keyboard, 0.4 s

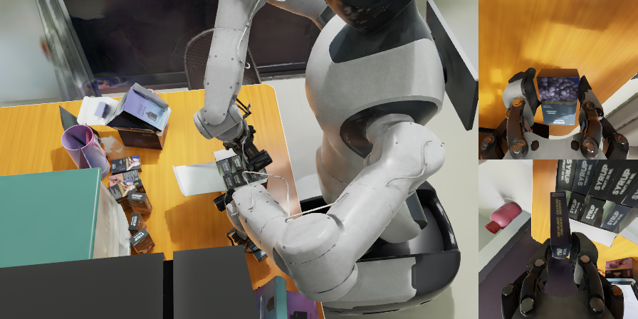R 7 973 678, 28 91 31, -84 39 -39, 26. L 22 1097 444, 1 99 13, 84 -8 54, 55. Camera 1155, -1 84 54, 100 1 0

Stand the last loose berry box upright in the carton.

R> a3 f5 w3 x26 L> a16 r2 s7 k2 q14 l8 x40
